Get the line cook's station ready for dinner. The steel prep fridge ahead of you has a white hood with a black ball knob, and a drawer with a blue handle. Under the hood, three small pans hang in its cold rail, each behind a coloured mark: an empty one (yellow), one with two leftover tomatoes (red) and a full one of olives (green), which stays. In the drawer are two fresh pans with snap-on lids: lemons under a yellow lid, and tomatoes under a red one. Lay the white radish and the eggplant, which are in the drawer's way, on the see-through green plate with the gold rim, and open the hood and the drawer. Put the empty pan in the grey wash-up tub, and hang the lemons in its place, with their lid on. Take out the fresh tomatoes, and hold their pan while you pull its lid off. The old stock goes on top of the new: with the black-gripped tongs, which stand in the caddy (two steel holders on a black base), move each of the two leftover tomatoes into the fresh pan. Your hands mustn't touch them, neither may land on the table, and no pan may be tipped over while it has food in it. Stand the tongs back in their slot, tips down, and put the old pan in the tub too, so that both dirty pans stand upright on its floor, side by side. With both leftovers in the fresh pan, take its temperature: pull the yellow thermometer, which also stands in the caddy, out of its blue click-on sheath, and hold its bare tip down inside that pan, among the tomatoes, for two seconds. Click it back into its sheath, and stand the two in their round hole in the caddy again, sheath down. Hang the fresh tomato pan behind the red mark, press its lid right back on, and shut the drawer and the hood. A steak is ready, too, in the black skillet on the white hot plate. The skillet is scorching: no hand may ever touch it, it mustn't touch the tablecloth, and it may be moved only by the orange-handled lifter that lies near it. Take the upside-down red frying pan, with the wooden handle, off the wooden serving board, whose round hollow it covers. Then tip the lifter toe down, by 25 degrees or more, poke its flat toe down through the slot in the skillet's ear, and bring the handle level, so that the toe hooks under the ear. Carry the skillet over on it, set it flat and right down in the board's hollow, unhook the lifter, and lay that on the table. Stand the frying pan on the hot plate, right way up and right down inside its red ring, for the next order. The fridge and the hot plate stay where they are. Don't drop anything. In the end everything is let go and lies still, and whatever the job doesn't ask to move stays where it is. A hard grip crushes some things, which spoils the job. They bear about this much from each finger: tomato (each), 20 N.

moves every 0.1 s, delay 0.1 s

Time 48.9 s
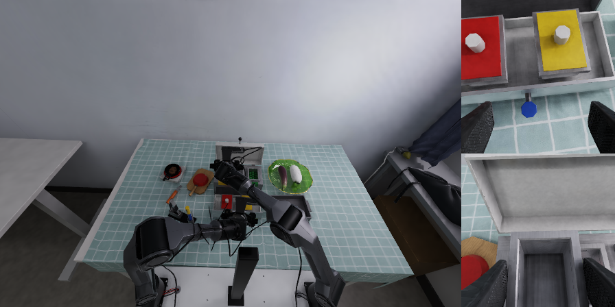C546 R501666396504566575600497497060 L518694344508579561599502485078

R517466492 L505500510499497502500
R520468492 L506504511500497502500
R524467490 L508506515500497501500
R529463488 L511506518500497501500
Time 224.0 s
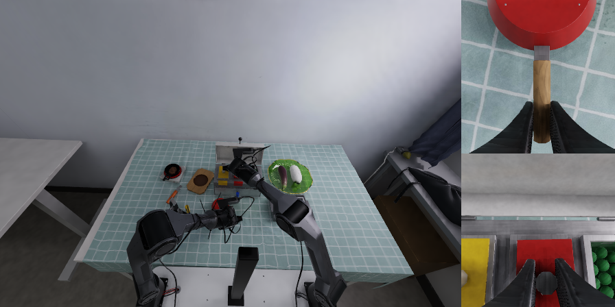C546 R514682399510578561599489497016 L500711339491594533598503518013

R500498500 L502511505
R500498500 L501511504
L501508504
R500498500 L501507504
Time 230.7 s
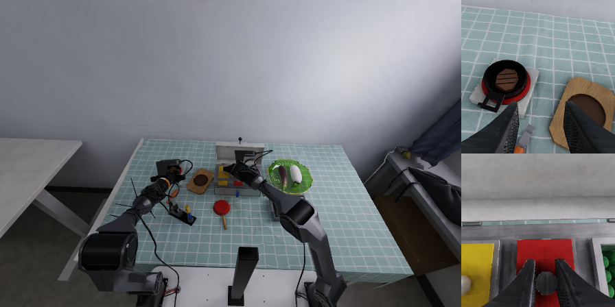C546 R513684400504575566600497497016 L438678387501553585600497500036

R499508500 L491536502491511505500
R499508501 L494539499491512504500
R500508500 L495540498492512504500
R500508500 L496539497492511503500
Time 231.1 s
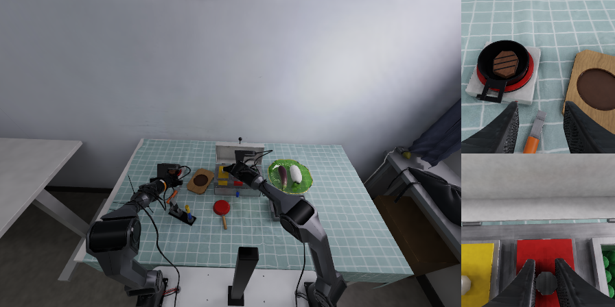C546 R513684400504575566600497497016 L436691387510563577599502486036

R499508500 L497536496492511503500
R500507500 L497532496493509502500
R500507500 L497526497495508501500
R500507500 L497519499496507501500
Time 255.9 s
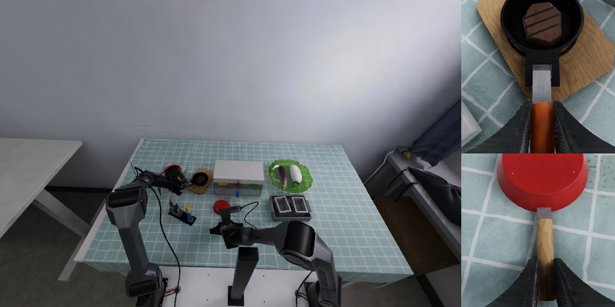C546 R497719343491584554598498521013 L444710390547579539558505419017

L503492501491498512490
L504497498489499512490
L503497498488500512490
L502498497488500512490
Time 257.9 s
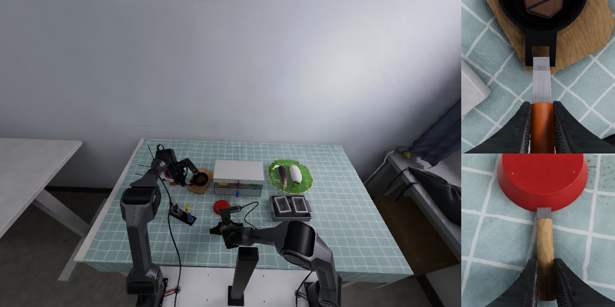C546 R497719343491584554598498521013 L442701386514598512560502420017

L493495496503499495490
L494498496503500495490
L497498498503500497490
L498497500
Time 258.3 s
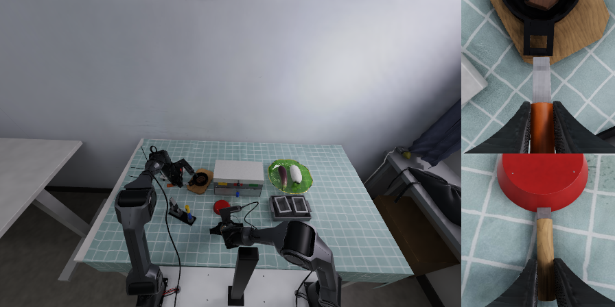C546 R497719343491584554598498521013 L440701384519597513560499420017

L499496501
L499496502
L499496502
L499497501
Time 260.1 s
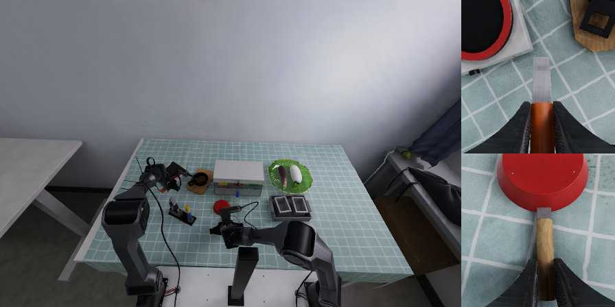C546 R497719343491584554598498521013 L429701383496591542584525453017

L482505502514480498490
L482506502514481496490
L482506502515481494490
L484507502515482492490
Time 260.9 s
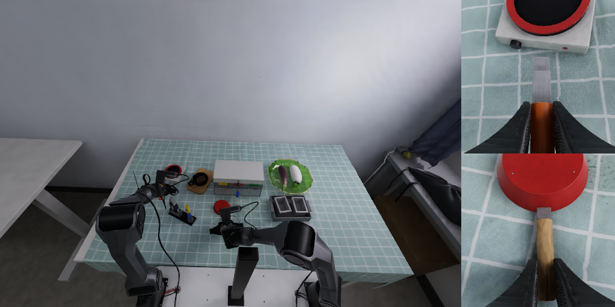C546 R497719343491584554598498521013 L421707383487577563599517500017

L491512501509490490490
L490515501511489487490
L494516501509492488490
L501515501505496491490
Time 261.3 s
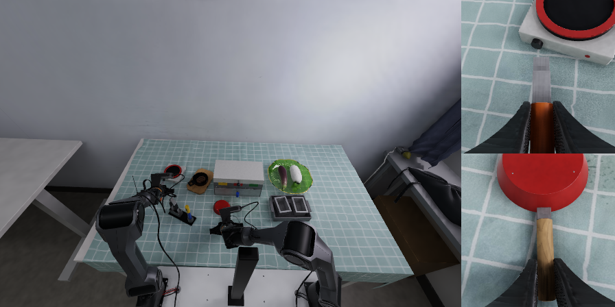C546 R497719343491584554598498521013 L417710383485572568599506515017

L503514502501500497490
L503514503
L503515502
L503515501
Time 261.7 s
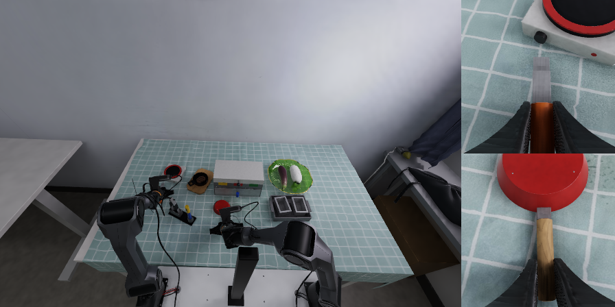C546 R497719343491584554598498521013 L417713383486571569599504516017

L504512501
L504511502
L504512502
L504511502
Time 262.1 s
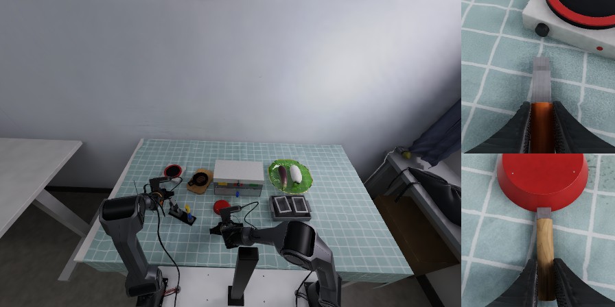C546 R497719343491584554598498521013 L417716383486571569599504517017

L504509501
L504508501
L504507501
L504506501
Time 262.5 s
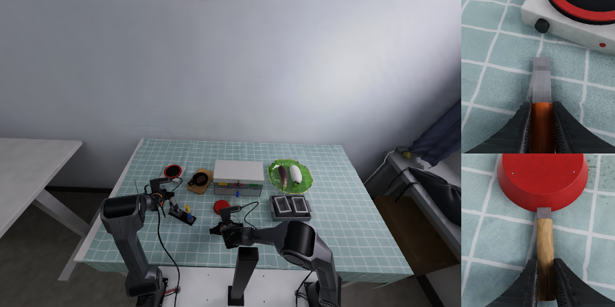C546 R497719343491584554598498521013 L417717383486571569599504517017

L505505501
L505505501
L504504501
L502502500
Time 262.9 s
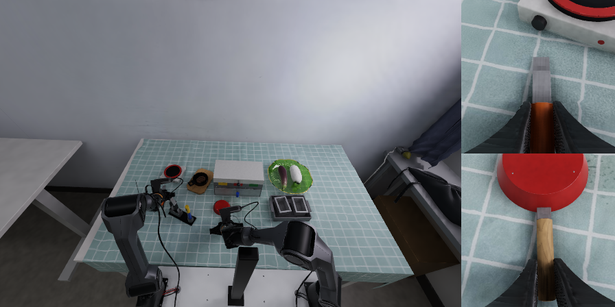C546 R497719343491584554598498521013 L418718383487572569599503516017

hold
hold
hold
L500501500500501500520
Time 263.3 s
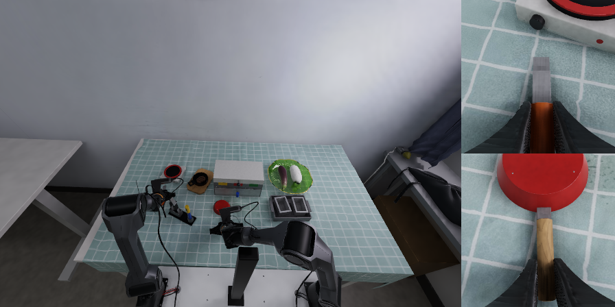C546 R497719343491584554598498521013 L418718383487571569599503516017

L500500500500501500520
L500500500500501500514
hold
hold
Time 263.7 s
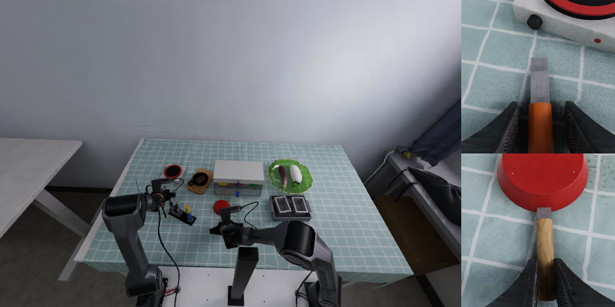C546 R497719343491584554598498521013 L419718383487571569599504514036

hold
hold
R502482499 L499477499
R503463498500501500490 L498455499
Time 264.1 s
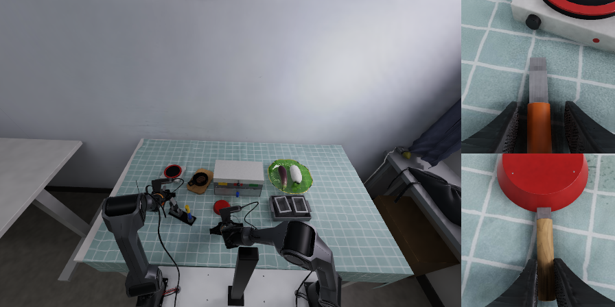C546 R497719343491584554598497521013 L419718383488571569599503514036

R503465495498503505490 L505447498505497497500
R502474493495504511490 L511449499510495494500
R501487492494504512490 L512461498511495493500
R503491489493505513490 L517465496511496491500
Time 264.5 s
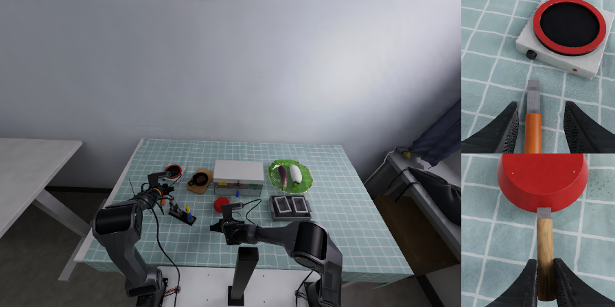C546 R497710341487585552598505518013 L421702383489566574598497518036

R503489487492506515490 L519462497513496490500
R503488488493505514490 L518465499512497491500
R503486488493505515490 L519463499514498491500
R504485486493505517490 L520460498515497489500
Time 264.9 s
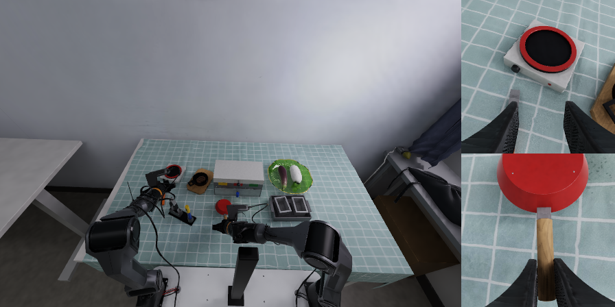C546 R498708338478586547597519511013 L427692382492558581597485520036

R503486488494504515490 L517465499513498490500
R503484488494505516490 L518463499513498488500
R504483488494505517490 L520461497514499487500
R504485490494504515490 L518466497512500489500
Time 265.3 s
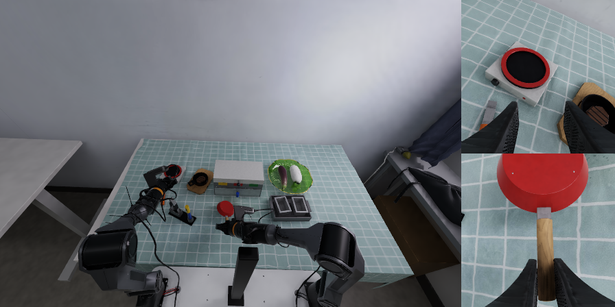C546 R499703334466584543593535504013 L432680381496547588593469520036

R504483490495504516490 L522467496512501488500
R505481490495504518490 L526466494512502486500
R504484492496504515490 L523472494510502489500
R504482493496504516490 L526474492509503487500
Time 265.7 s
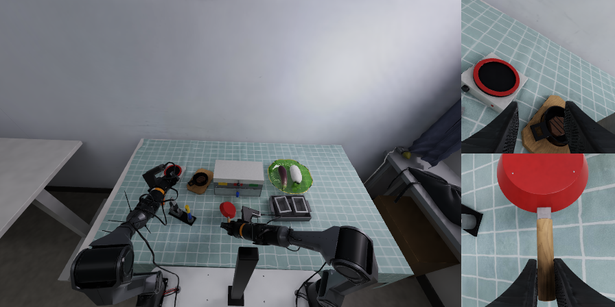C546 R501699332455579541586551496013 L440671380503537593588454515036

R505480493496504518490 L532476489509505485500
R505482494497503516490 L527480491507504487500
R505481495498504516490 L530483489506505486500
R506479495499505517490 L534486486505506485500
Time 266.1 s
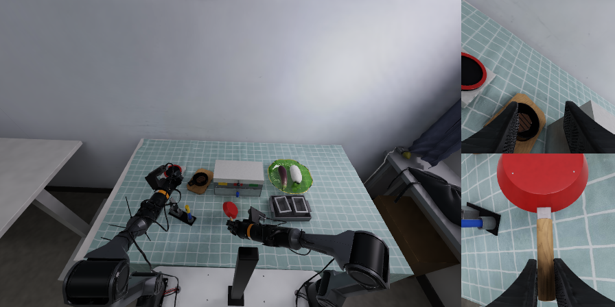C546 R503694330445573541577563490013 L449666376513530595581442508036

R505481496499504516490 L531488487505506486500
R506480498500506517490 L533490486503507485500
R508478500501506518490 L536491485502508485500
R507479501502506516490 L532492486502507486500
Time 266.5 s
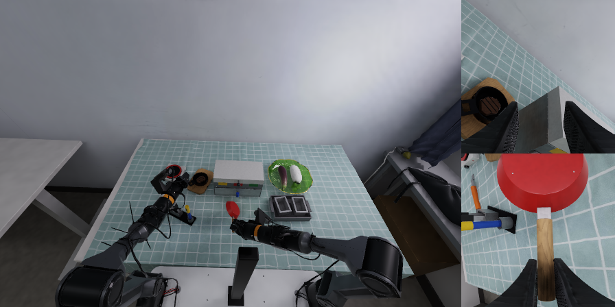C546 R505689329437564543564575483013 L460664371525525593571429500036

R508477502502506516490 L533493485501508486500
R509475504503506517490 L536493483500509485500
R508477504502506516490 L531494486500508486500
R509476505503507517490 L532494485499508486500
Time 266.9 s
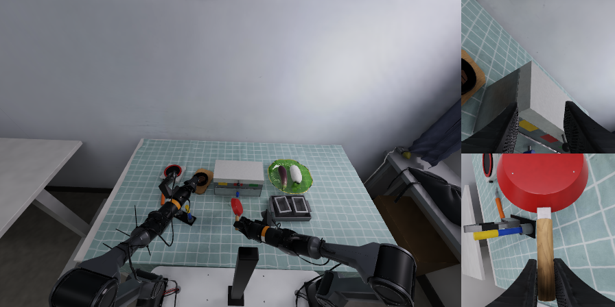C546 R508684330431554548551583480013 L471663365537522590559419496036

R511474506503508518490 L535493484498509485500
R510477506503507516490 L530494486498508488500
R511475507504507516490 L531494485497509487500
R513473508505509518490 L535495483496510486500
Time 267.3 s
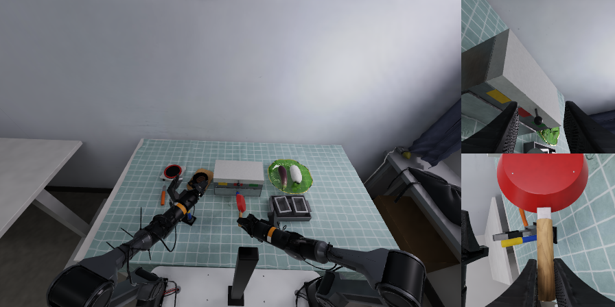C546 R511679332428542554537590479013 L482662360549520585547412494036

R511475507505508515490 L530495485496509488500
R513474508505509516490 L531497484495509489500
R515472509506509517490 L534500482494510488500
R513476507506508514490 L530500485495509490500
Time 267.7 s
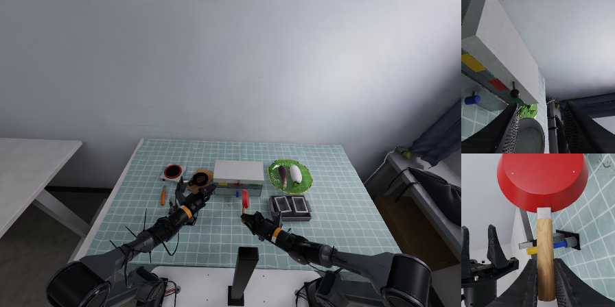C546 R515672334428529562520596479013 L492661353561518578534406495036

R514474507506509515490 L530500484493509489500
R515473507505509517490 L532501481492510488500
R513475505505508514490 L528500484493508490500
R508481502505504510490 L529500482493509490500
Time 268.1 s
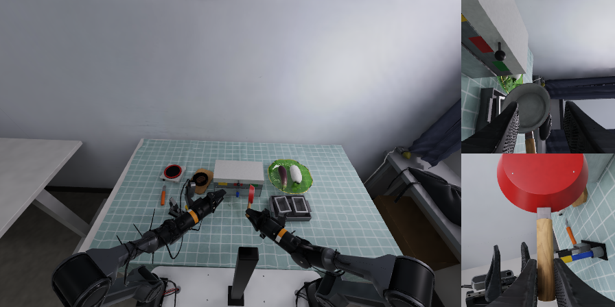C546 R519666337431517570504598481013 L502661347571516569522402501036

R504487500504502506490 L530501481492510490500
R503491499503501503490 L527500483493508491500
R502493498503500502490 L525499484493508492500
R502494499502501502490 L522499486494507493500
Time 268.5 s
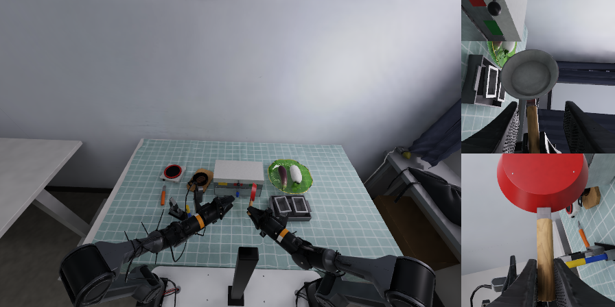C546 R520665338432514572500598482013 L510662340578516560514401508036

R502494499502501502490 L520498488494506493500
R502494499 L518496490496505494500
R502496499 L515495492498504495500
R500498499 L512495494498503496500
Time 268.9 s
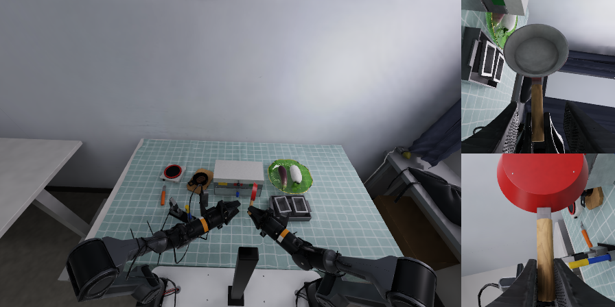C546 R521663337432512572499599483013 L515663336583516554509402515036

L511495500499502497500
L510495504
L510496506
L511496505
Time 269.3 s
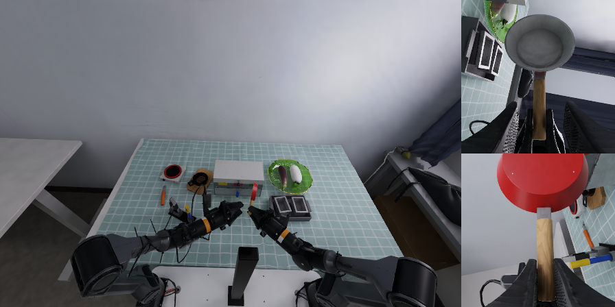C546 R521663337432511573499599484013 L517663336584516552508402517036

L509496504
L506495503
L503494503
L503494502
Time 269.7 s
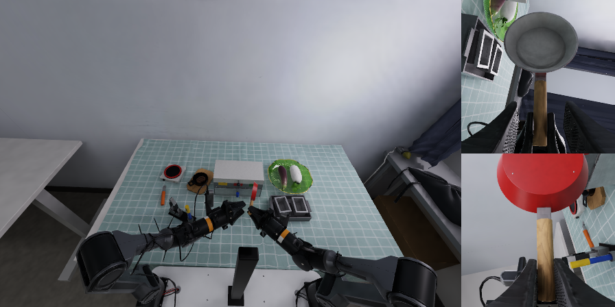C546 R521663337432511572499599484013 L519664336584516552508402517036

L503495502
L503495502
L502496502
L501497501
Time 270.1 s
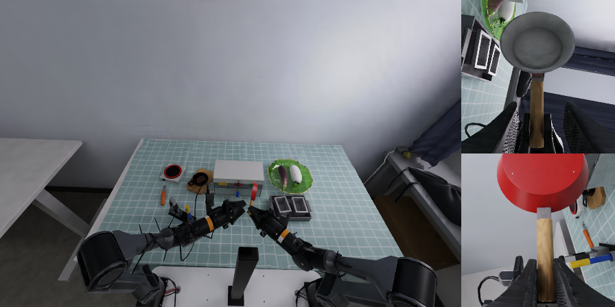C546 R520663337432511572499599484013 L519663337584515552507402516036

hold
hold
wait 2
L504503502
L508507504501501500500
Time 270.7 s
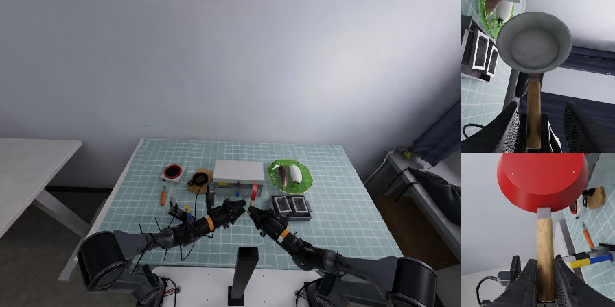C546 R520663337432511572499599484013 L520662337584514552507401516036

L512506507
L512504507
L511501507
L509501506
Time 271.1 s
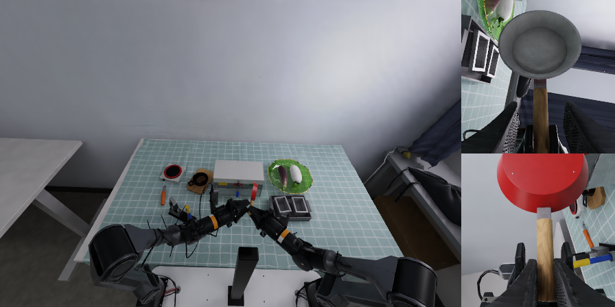C546 R520663337432511572499599484013 L524664339584514552507401515036

L506501504
L506501504
L506500504
L506500504
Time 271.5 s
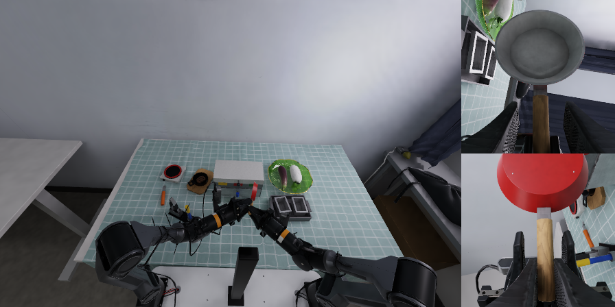C546 R520663337432511572499599484013 L526665340584514552507401515036

L505501503
L504501503
L502501502
hold
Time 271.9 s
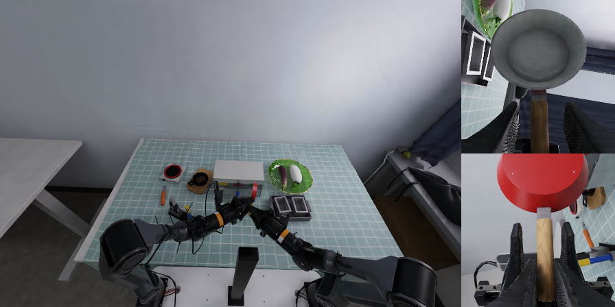C546 R520663337432511572499599484013 L528664341585513552507401514036

hold
hold
L500502500500500500494
L500501500500500500494
L500501500500500500487
